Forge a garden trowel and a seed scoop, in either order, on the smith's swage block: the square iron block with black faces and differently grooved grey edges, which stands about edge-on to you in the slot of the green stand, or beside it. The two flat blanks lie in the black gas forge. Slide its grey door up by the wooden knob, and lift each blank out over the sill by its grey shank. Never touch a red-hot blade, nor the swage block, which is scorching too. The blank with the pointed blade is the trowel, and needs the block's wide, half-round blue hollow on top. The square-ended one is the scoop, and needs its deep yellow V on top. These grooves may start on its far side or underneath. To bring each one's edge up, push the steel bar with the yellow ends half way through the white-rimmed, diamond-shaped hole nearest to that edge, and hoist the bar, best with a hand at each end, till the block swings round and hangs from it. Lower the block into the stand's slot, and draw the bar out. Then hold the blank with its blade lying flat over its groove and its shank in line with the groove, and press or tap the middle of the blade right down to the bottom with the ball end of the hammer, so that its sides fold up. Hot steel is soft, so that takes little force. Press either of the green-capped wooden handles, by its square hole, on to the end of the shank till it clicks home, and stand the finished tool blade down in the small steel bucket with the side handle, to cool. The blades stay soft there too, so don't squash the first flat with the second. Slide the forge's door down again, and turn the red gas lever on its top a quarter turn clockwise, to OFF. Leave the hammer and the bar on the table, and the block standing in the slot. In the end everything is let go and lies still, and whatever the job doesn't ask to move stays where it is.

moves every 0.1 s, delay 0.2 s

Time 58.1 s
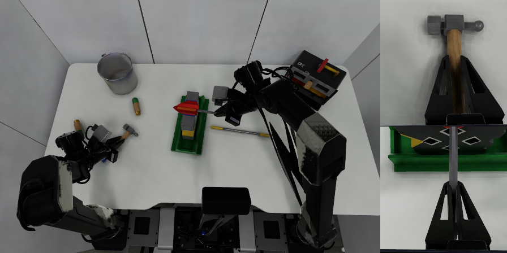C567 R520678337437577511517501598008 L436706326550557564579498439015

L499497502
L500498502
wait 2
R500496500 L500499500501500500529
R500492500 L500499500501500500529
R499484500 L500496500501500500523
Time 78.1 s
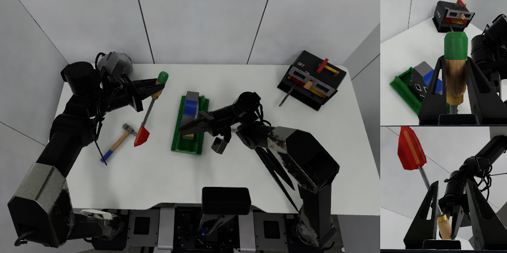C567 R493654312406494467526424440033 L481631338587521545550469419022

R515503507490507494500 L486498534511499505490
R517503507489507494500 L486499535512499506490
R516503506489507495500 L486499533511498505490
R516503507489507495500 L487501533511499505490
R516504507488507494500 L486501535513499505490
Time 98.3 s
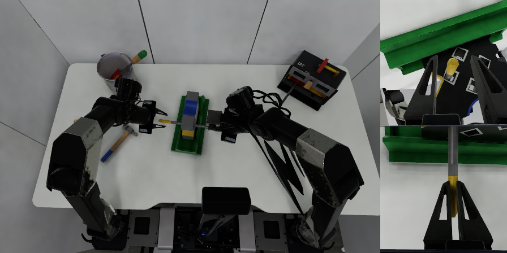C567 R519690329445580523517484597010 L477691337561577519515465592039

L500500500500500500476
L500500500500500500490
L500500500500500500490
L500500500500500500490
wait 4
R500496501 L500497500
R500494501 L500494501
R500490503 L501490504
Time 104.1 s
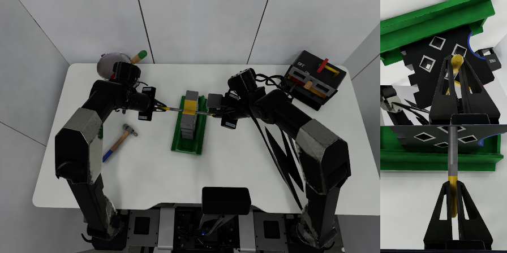C567 R519681338443579524517483597010 L478683345562576519514465593010

R501503498 L500503498
R501503498 L500503498
R501503498 L500503499
R503503497 L500503499499500501529
R505503497 L500503498499500501529
R517504496 L499504499499499501522
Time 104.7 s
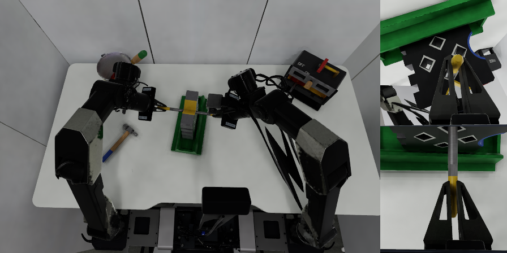C567 R519681338443579524517483597010 L478683345562576519515465592013

R530509496497501498491 L498508500497499501500
R540510495497502497491 L498507500
R544512494497502496491 L498505500
R543514495497503496491 L499503500
R544516495496503495491 L497499500
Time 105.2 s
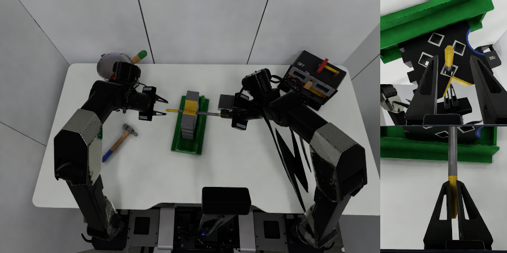C567 R527678336440576524515481597010 L479682344563575520515464592038

R552513494496504494491 L494495500
R556508494496506494491 L493493501
R557511495495507494490 L490491502503502502500
R555515497495506495491 L487489501505503503500
R548518498495506495491 L487489501504502502500
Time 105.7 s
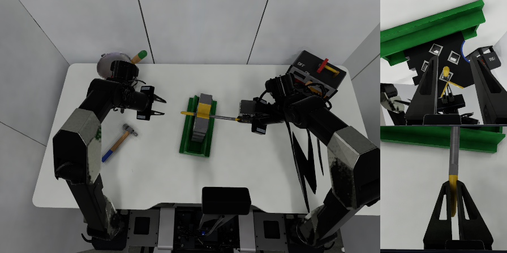C567 R541680332439576521512483598010 L477680344562576519516464592038

R545527498492507495491 L488494499505504503500
R542535497490507495491 L489499497508507505500
R541540498488507495491 L490500496508506505500
R538546498487507494491 L490501495509507505506
R536551498487506494491 L490502495510508506506
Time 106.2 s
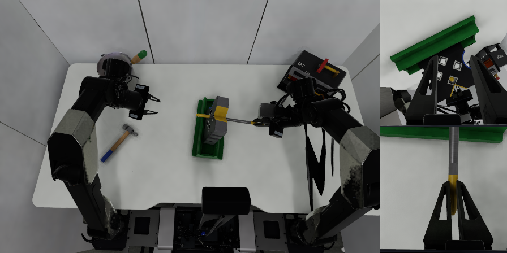C567 R554685331437575519513487598010 L472679344559578521526458587038

R533547497488506494491 L491502495508506505500
R529544497490506493491 L490502495510508506500
R528542497491506492491 L488504494513510508500
R526537496491506492491 L487505492513510508500
R525530496492506493492 L487504492513511508500
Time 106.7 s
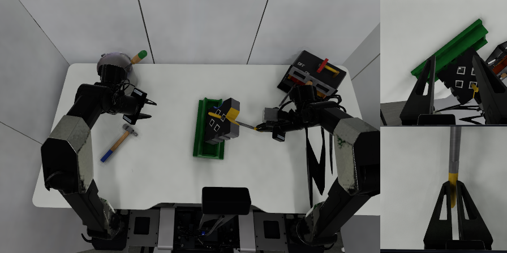C567 R559698331435575513513494599010 L467681342554580526544447573043

R507519493494502497500 L486504492514511508500
R504516492494501497500 L487504493514511508500
R500500500500500500500 L500500500500500500500
L500500500500500500500
R502505498 L499501501503503502500
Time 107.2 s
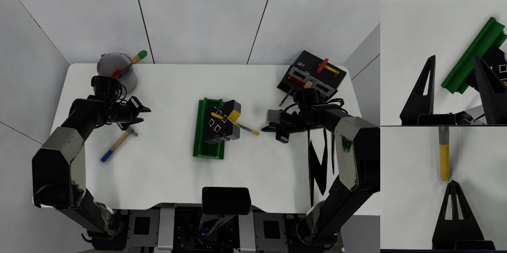C567 R565703332439578515518495598000 L461684339549581533562441552043

R503512495495501497500 L498502498
R503514494495501497500
R503514494495500498500
R504513493494500498500
R503511495495501498500
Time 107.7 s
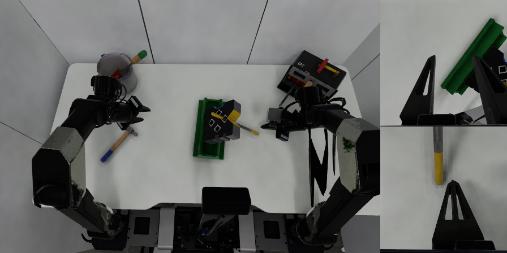C567 R564700333438576519518491598000 L461684340549580534563441551043

R502508497497500498500
R501504498
R501502499
hold
hold
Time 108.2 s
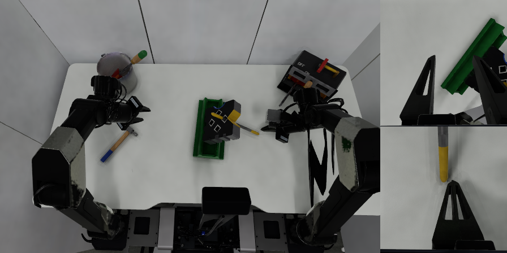C567 R564702332439578515518495598000 L461684340549581533563441551043

hold
R500500499501500502535 L507499499
R500499499502501504535 L514497498501500499500
R501497498503501507526 L527493497
R501495498504500509507 L535490496502499498500
R502495498503500507500 L531492496
R501496498503501507500 L530491496
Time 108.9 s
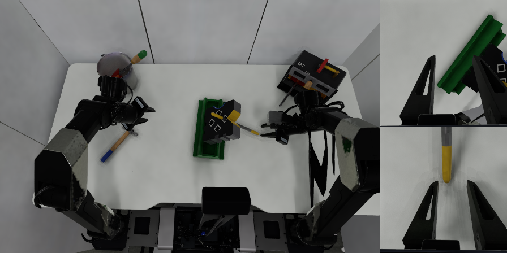C567 R564703331435574516518494598034 L467683339549581534562441552043

R500495498505501509500 L533491496501499498500
R501495497505501510500 L537490496502500497500
R502495496504501509500 L538490495502500498491
R502495497504501509500 L538490496502499498491
R501494497504500509500 L539489496502500498495
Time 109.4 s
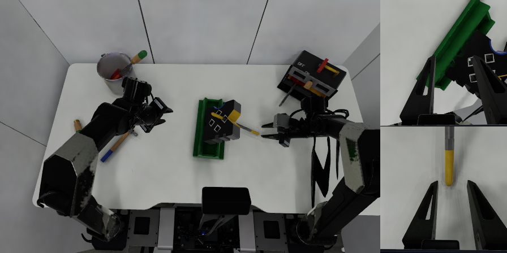C567 R564701330425563521520491598034 L482679336550579536559438552042

R501495498504500508500 L538491496501500498500
R501496498504501507500 L539492496
R501497498503501506500 L538493496501500498500
R501497498502500503500 L524497497
R501497500 L519498497
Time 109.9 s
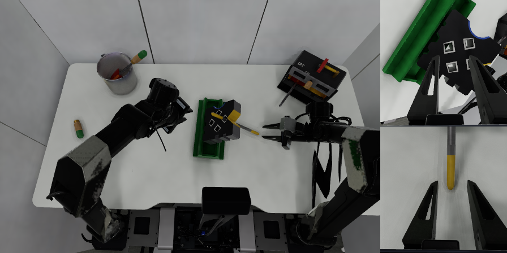C567 R564700329417551525521488597034 L500674334551576540556435551035

R500497500501500502500 L519496499
R500497500 L521495498501500498500
L518498497
L514499498
L511498500
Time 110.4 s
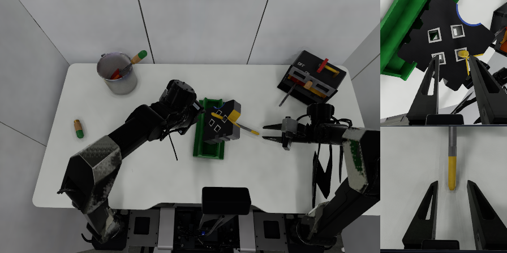C567 R564699328416548525522488597034 L509672332552575541556434550035

L509498500
L508499499
L509499499500499499500
L509499499
L509499499
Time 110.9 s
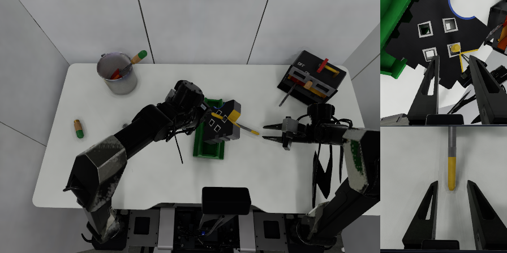C567 R564699328416548525522488597034 L513671332553574542555433550035

L506499500
L503501499
hold
hold
hold
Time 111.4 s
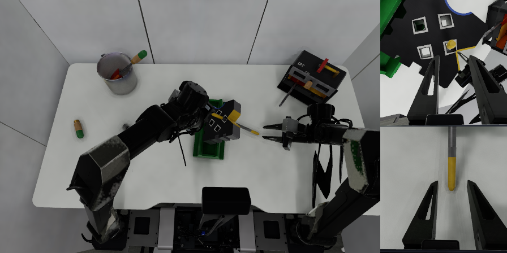C567 R564699328416548525522488597034 L516670332553574542554432550035

R496502501 L503503502
R492505502 L506508504
R488507502 L508512506
R486508502 L508514505
R487508502 L507513505
R490508501 L505510504
R493507500 L504507503
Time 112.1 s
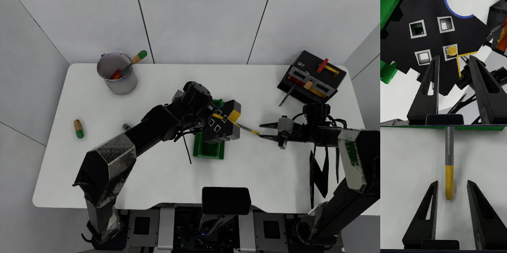C567 R561700330416547527523486596034 L518674334553574542554432550035

R493506500 L504506502
R493506501 L504507503
R492507501 L504508503
R493507500 L503507503
R495505499 L502505502
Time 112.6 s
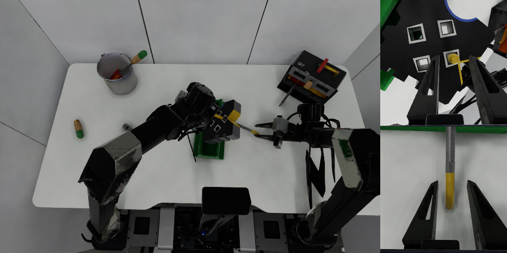C567 R558702331416547527523486596034 L520677335553574542554432550035

R497504499 L502503501
R498503500
R498504500
R498504499499500500466 L501500500499500500465
R498503499499500500466 L501500500499500500465
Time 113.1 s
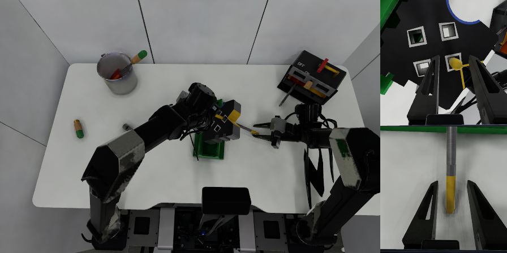C567 R556702331416547526522486596034 L521678336553574542554433550035

R499502499499500500479 L501501501500500500479
R499501500500500500491 L500500500500500500490
R499501500500500500491 L500500500500500500490
R499501500500500500491 L500500500500500500490
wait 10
R499500500 L500499500
R499499500500500499491 L499499500
R499496500 L499497500500500498490
R499493501500500498491 L498495500
R499491500500500497491 L497494500500501497490
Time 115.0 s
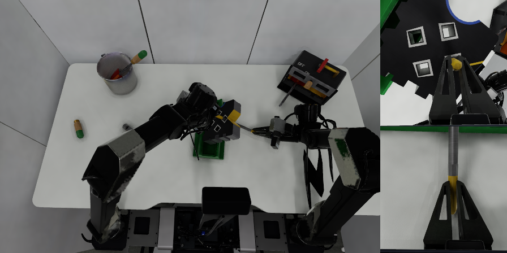C567 R556703331416547526522487597010 L521678336553574542554433550010

R499488500 L497494500499501496490
R499485501501500498491 L496493500500501496490
R499484502501500497491 L496492500500500495490
R498482503502500496491 L495491500501500494490
R498480503503500496491 L494490500501500493490
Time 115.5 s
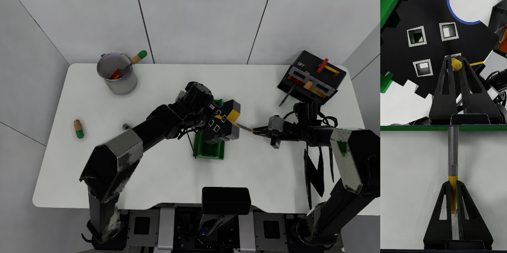C567 R556701330419553525522489597010 L520678336556573540552432551010

R498479503504500495491 L492490501501500492490
R497478503503500495491 L491491501501500492490
R496477504503499494491 L491491501501500491490
R495476504504499494491 L490491501501500490490
R494476505504499493491 L489492501501500490490
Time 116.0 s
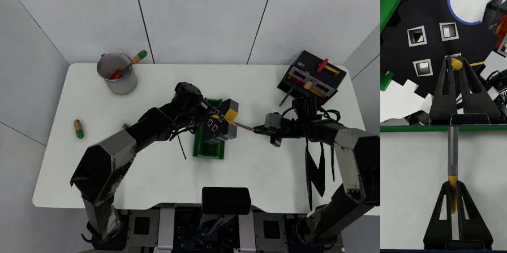C567 R556697330426563523521489597010 L518678336563567538545428553010

R493477504503499493491 L489492501501499490490
R492477504503499493491 L488493501501499490490
R492477504503499493491 L488494501501500489490
R491478504503499492491 L488496502501500489490
R491478504503499492491 L488496502501499489490
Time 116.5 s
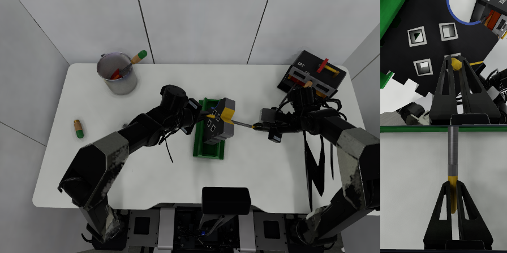C567 R554691331436574522519488597010 L514678336573557537533423554010

R490480504503499493491 L488497502501499490490
R490481504503499493491 L488498502502499490490
R490482504502499493491 L489498502501499490490
R491484504502499495491 L491498502501499492490
R492487504502499497491 L493498502501499494490
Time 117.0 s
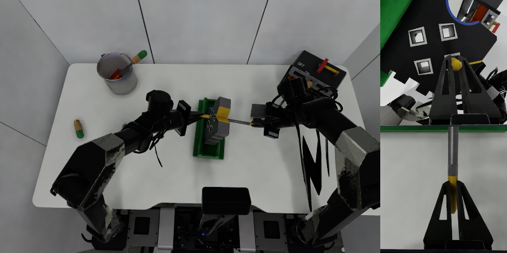C567 R552686331450584521516486598010 L510680337582544536519419556010

R493487503502500497491 L494498503501500494490
R493487503502500496491 L494498503501500494490
R494488503502500496491 L495498503501500494490
R494489503503499498491 L496498502502499495490
R495489503503499499491 L496498502502499496490
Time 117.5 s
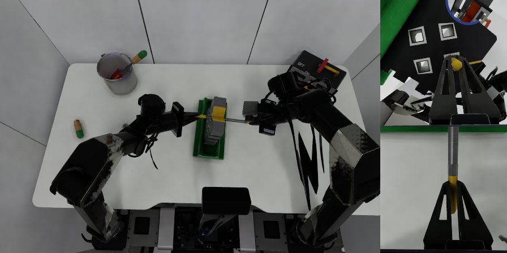C567 R549683331458589519514486598010 L507681337586537536511419557010

R496491503 L497497502502500497490
R497493503 L498496502
R499494503 L500495502
R499494503 L500495502
R499494503 L500495502
